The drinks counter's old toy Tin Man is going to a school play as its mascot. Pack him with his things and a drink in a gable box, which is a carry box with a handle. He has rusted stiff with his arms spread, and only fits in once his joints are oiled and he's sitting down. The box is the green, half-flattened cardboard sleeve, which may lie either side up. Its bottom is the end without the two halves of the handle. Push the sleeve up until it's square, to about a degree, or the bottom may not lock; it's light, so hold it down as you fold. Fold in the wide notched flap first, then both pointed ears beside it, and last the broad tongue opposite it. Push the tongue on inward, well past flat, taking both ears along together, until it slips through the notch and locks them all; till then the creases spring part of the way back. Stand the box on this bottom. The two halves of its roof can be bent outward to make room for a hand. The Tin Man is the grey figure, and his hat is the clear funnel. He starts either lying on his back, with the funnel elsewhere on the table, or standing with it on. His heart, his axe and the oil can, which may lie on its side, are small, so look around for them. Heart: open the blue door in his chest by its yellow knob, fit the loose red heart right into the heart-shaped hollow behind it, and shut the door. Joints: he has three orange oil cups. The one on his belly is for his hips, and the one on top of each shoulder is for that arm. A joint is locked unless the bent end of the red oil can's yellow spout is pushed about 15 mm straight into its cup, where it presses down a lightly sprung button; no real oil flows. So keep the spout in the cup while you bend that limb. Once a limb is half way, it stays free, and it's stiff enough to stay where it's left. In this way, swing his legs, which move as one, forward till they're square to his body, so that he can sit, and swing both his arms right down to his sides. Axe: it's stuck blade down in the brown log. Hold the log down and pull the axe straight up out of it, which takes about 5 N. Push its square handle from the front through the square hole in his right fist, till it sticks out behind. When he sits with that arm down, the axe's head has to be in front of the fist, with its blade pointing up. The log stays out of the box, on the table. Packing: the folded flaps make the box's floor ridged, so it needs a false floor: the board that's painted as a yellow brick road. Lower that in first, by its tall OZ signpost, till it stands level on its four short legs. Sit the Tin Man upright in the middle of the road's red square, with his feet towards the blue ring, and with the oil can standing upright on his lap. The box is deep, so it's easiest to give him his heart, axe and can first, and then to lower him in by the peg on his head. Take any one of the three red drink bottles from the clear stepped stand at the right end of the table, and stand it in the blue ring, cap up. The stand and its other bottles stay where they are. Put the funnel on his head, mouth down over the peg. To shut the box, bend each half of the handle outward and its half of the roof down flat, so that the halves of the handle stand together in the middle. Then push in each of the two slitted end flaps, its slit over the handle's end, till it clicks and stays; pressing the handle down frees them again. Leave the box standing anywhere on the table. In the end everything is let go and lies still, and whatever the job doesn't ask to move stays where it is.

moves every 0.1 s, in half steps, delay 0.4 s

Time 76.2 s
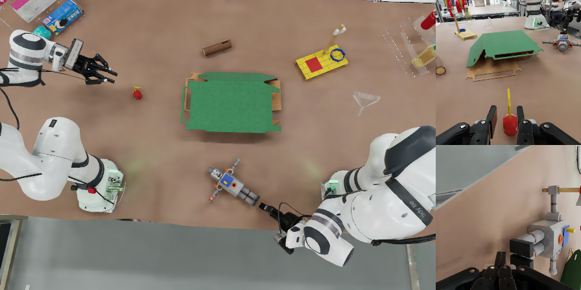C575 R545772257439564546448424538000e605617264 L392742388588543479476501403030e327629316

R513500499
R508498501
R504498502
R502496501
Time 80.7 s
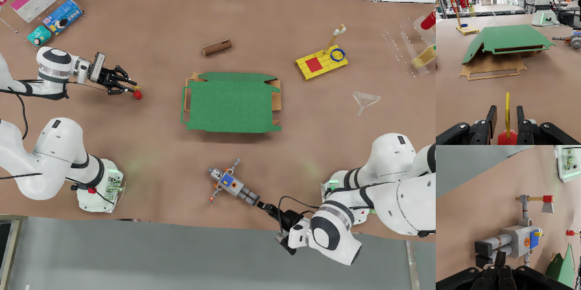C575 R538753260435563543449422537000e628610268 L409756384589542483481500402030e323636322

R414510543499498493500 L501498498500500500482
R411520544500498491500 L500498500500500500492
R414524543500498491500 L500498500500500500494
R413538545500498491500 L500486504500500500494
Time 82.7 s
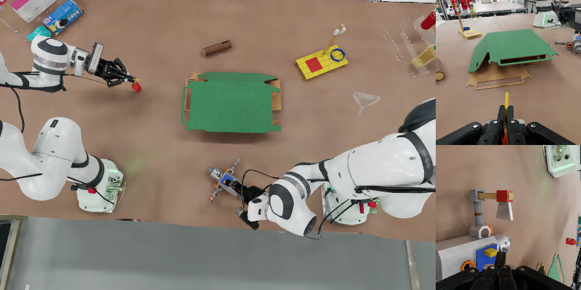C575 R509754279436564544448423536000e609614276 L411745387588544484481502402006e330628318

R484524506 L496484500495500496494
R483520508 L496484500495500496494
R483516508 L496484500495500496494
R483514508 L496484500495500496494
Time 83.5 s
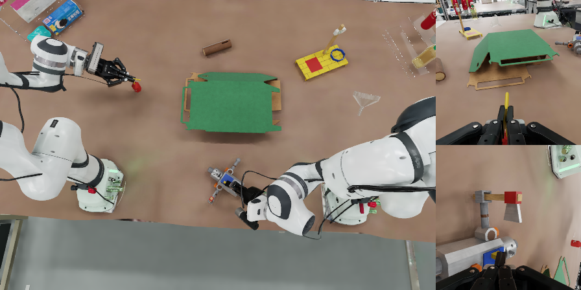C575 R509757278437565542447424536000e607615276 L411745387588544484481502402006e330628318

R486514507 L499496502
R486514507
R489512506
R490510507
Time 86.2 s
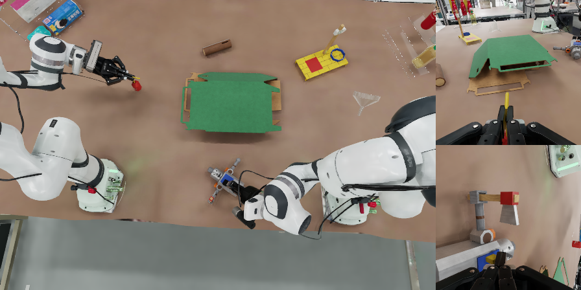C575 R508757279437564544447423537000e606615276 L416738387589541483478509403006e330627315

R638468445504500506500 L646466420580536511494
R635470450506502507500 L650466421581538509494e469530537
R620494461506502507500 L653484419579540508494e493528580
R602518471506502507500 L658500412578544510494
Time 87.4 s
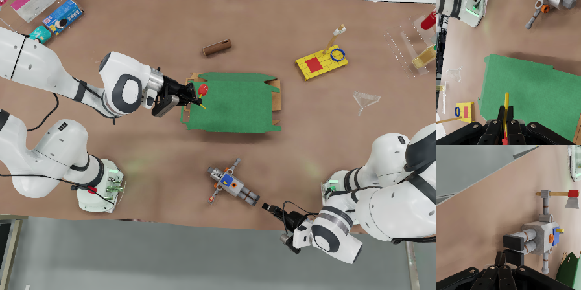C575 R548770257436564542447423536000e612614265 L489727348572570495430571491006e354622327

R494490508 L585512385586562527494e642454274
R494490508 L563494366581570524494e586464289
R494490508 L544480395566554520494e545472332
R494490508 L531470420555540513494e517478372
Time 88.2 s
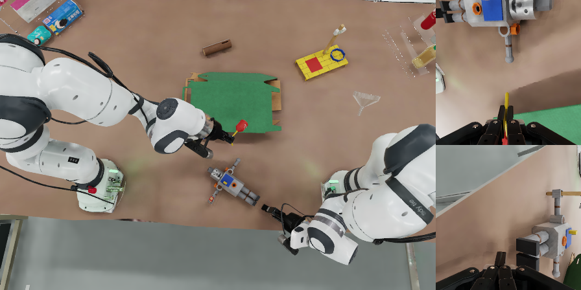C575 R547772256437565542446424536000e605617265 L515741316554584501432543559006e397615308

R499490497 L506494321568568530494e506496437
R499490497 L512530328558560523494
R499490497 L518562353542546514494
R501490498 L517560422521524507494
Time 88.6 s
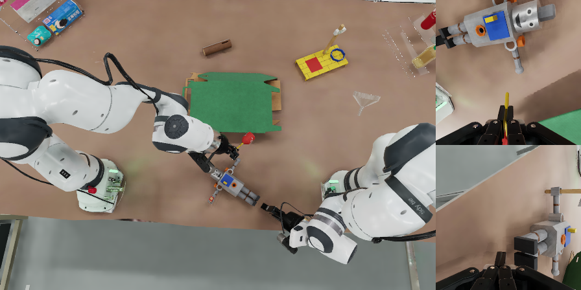C575 R547772257437565543447424537000e605617265 L517740303548588505441528576006e399614299

R501492498 L517552477508512506494
R500492500 L517530505501506503494
R499492502 L515510511
R501492503 L510496502
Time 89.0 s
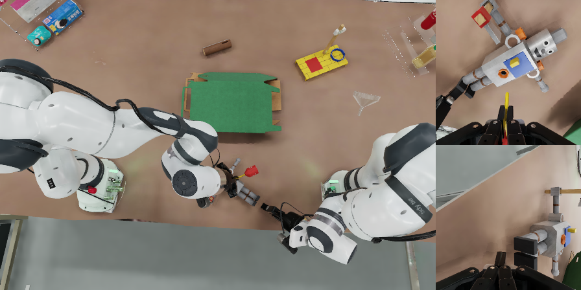C575 R547772257437565543447424537000e605617265 L517745277542589516463501593006e403615294

R502492501 L506492496
R502492501 L505490493
R502492501 L505492493
R502492501 L505492493
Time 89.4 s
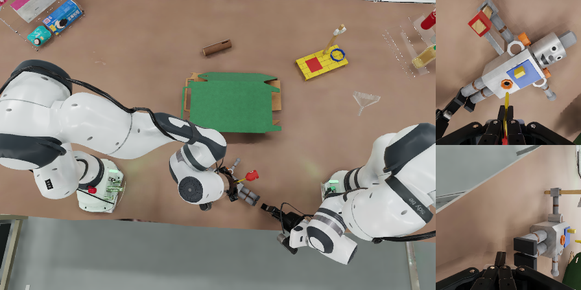C575 R547772257437565543447424537000e605617265 L518750278540590516463500593006e409617296

R502492501 L502492495
R501494503 L502492495
R503496503 L502492495
R503498503 L502492495
R503498503 L502492495
R503498503 L502492495
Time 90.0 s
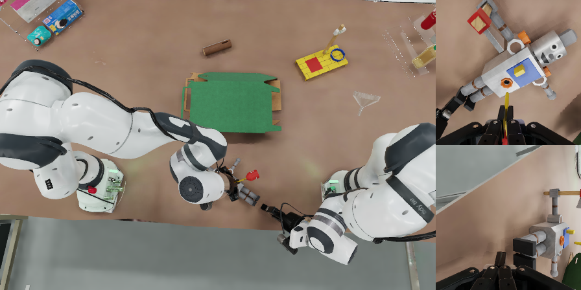C575 R547772256436564543447423537000e606617265 L519750278540590516463500593006e409617296

R505498504 L502492495
R505500504 L502494495
R505500504 L501494498
R503500503 L500494500
R503500503 L499496502
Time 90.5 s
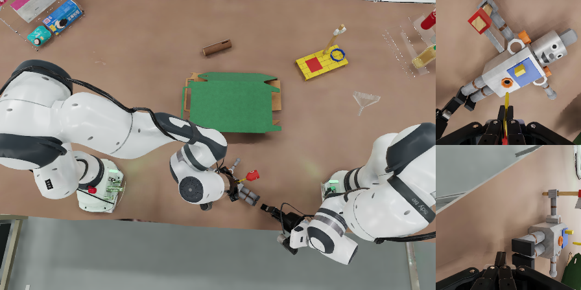C575 R546771256436564543447423537000e606616265 L519749278540590516464500593006e409617296

R503500503 L499496502
R503500503 L499496502
R503500503 L499496502
R503500503 L499496502
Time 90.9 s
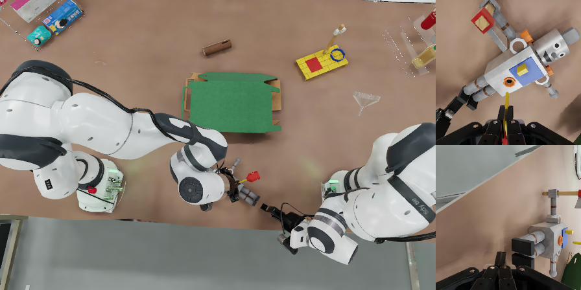C575 R547771257436564543447423536000e606616265 L519749277541590515464500593006e409617295

L497496501
L497496501
L497496501
L497498501
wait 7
L496500500
L496500500
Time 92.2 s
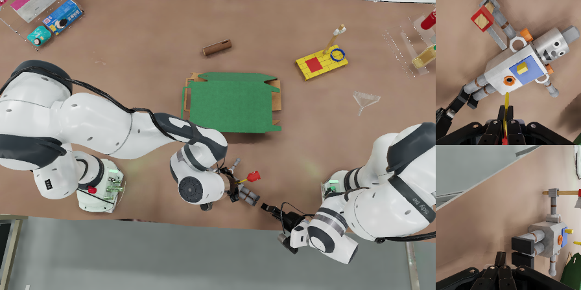C575 R547771257436564543447423536000e606616265 L519749277541590516465500594006e409617295

L496500500
L496500500
L496502500
L496502500
L496502500
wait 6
L500508500
L497516501
L497524501
L497532501
L501528498
L504524495
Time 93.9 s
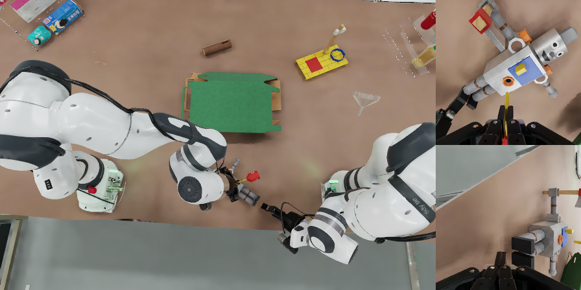C575 R547771257436564543447423536000e606616265 L519749278541590516466499594006e409617295

L508518492
L510514493
L510518493
L510524493
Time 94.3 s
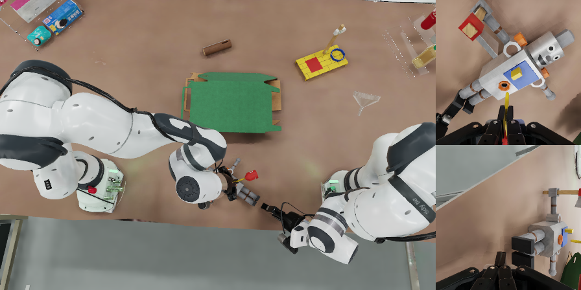C575 R547771257436564543447423536000e606616265 L517751279541590516466499594006e409618296

L510528493
L511532494
L514534493
L516534494
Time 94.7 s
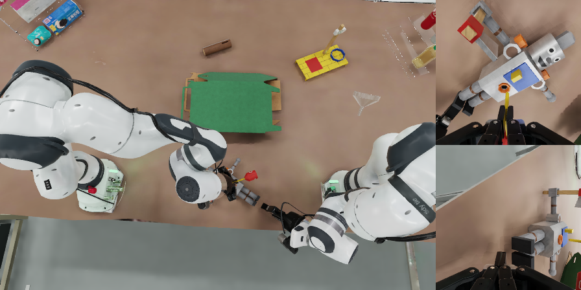C575 R547771257436564543447423536000e606616265 L517752279541590516466499594006e410618296

L517526492
L518526493
L517530490
L518530488
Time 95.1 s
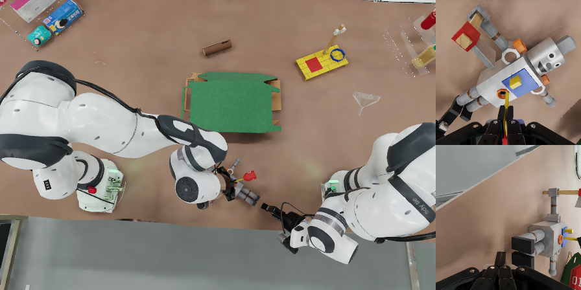C575 R547771257436564543447423536000e606616265 L516755279541590516466498594006e411619296

L517530490
L517530490
L517530490
L517530490
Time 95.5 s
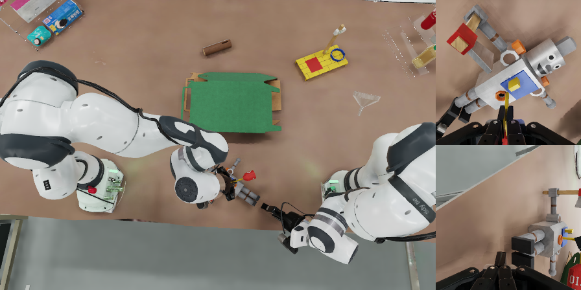C575 R547771257436564543447423536000e606616265 L516755279542589517466498594006e412619296

L517530490
L517530490
L517530490
L517530490
L517530490
L517530490
L517512490
L517496490
L517480490
L517464490
L517466490
L511474496
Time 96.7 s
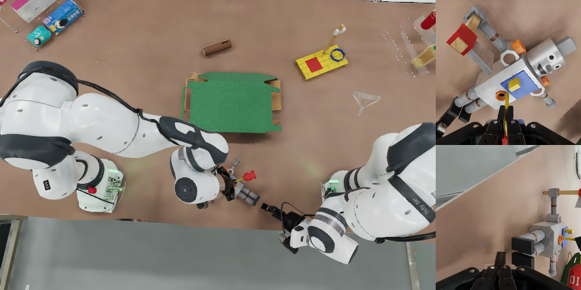C575 R547771257437564543447423536000e606616265 L516755279542589517465498594006e411619296

L504488500
hold
hold
L500504500
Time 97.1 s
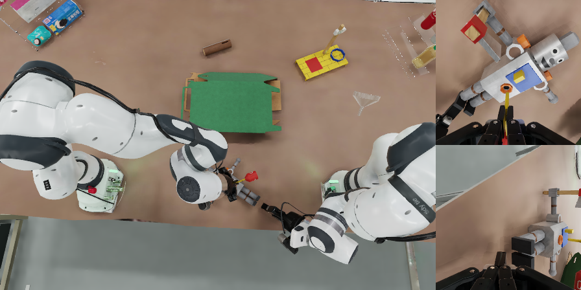C575 R547771257437564543447423536000e606616265 L518751278542589515465500594006e410618295

L500504500
L499504502
L499504502
L500504500
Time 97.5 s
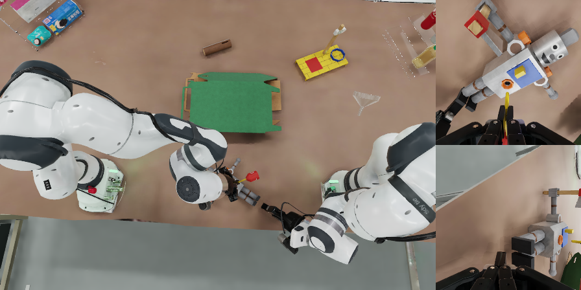C575 R547771257437564543447423536000e606616265 L518750278542589515465500594006e409618295

L500504500
L500504500
L500504500
L501504503
L501504503
L501504503
L501504503
L500504500
L500504500
L502504501
L502504501
L502504501
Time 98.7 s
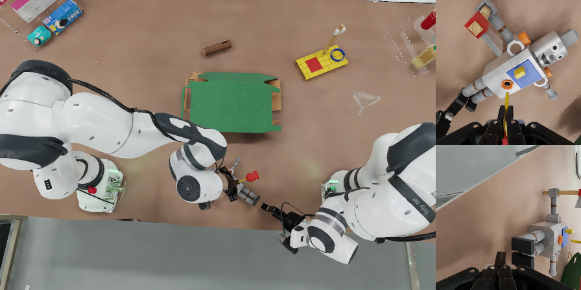C575 R547771257437564543447423536000e606616265 L518750278542590515465500594006e409618296

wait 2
L504514500
L504524500498500504494
L507524499
L509518500
L513510499
L513504499
L513506499
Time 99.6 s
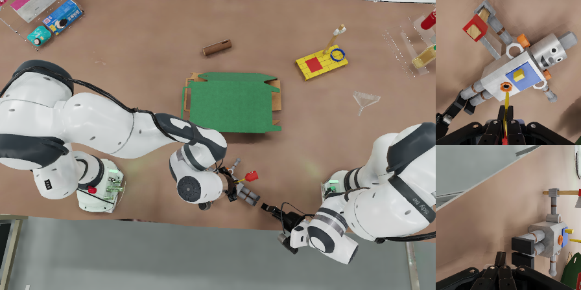C575 R547771257437564543447423536000e606616265 L517752278540590515465500594006e410618296

L513512499
L513518499
L513522499
L515524500
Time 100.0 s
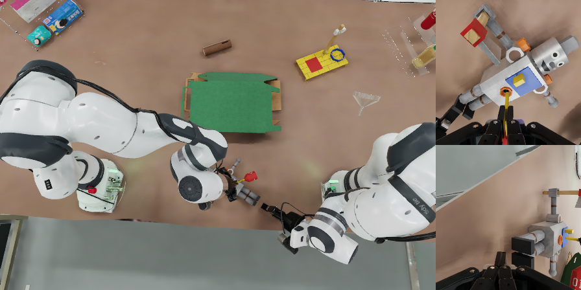C575 R547771257437564543447423536000e606616265 L517753278540591515465500594006e411619296

L517524501
L513524501
L511528500
L508532497
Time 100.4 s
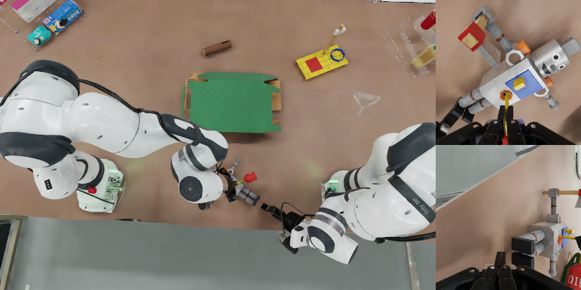C575 R547771257437564543447423536000e606616265 L517755278539591515466499594006e412619297

L505528498
L503524499
L501522498
L501518498
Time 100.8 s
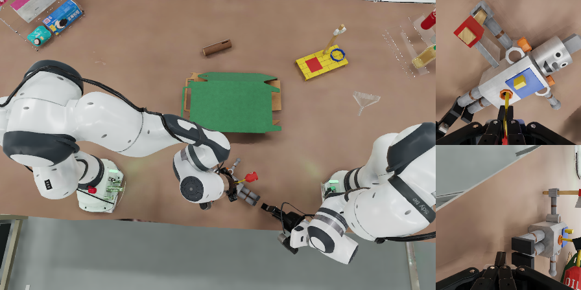C575 R547771257437564543447423536000e606616265 L518756278540590515466500594006e414620297

L501516498
L503514499
L503514499
L503514499
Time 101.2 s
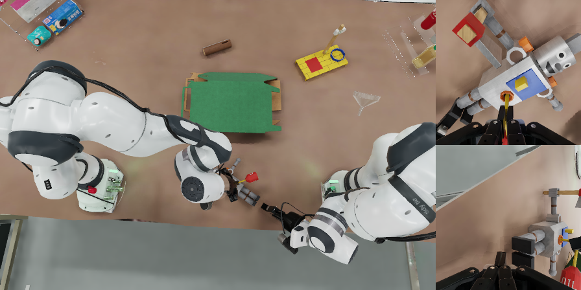C575 R547771257437564543447423536000e606616265 L519758278540591515466500594006e415621298

L503512499
L503512499
L503512499
R495504502 L503512499
R489510506 L503512499
R485514509 L503510499
R482520512 L503508499
R479526513 L503504499
R477530512
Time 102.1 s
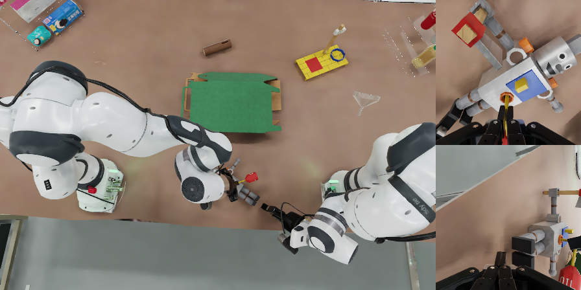C575 R547771257437564543447423536000e606616266 L518758278540590515465499594006e416621298

R483528510
R487522505
R492518503
R493512501
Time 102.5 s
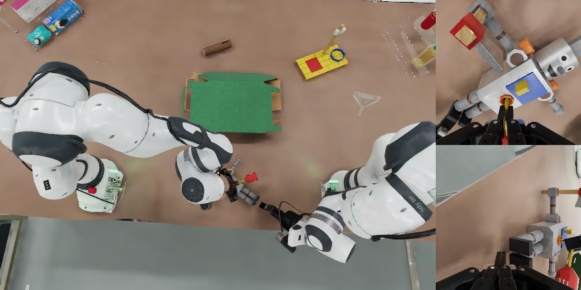C575 R545772258437564543447423536000e605617266 L518759278540590515465499594006e416622298

R486510507
R479510513
R473510517
R472512518
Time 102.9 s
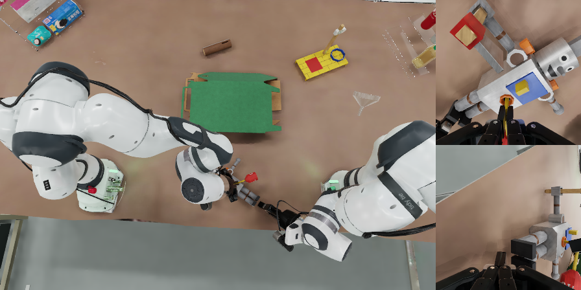C575 R544774259438565543446424537000e602618267 L518759278540590516465499594006e416622298

R479506513
R486500507
R489488506
R487474505
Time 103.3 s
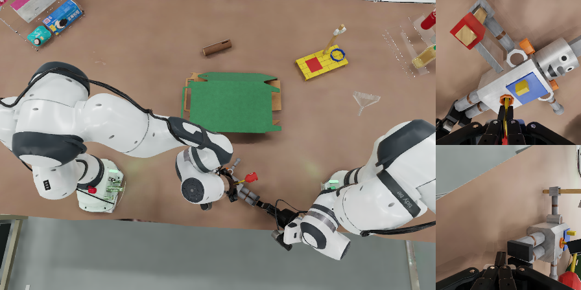C575 R542773260437564543447424537000e602618267 L518759278540590515465499594006e416622298

R486466507
R485458509
R485454513
R486452516
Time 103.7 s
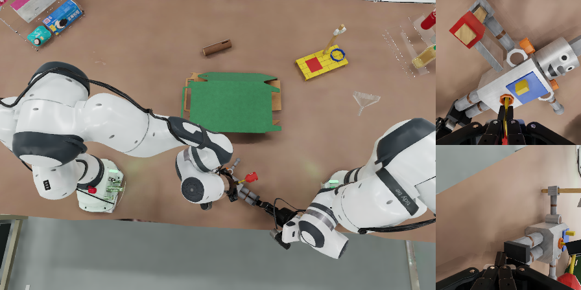C575 R541773261438565543446424536000e603618268 L519759278540590515465500594006e416622298

R483450519502500505500
R480448522504500506500
R476448525504500506500
R474446526504500506500
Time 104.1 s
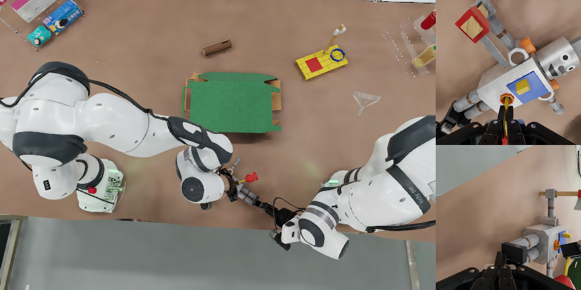C575 R540770260438567542445425537000e607615268 L519759278540590515465500594006e416622298

R470446528506502507500
R467446531506502507500
R464448532506502507500
R462448536506500507500
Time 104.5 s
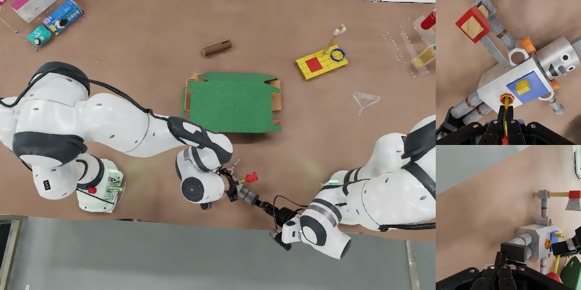C575 R540765260438567541444426538000e614613268 L519759278540590515465500594006e416622298

R459450539506502507500
R455452544506502507500
R452454545506502507500
R451458548505504504500
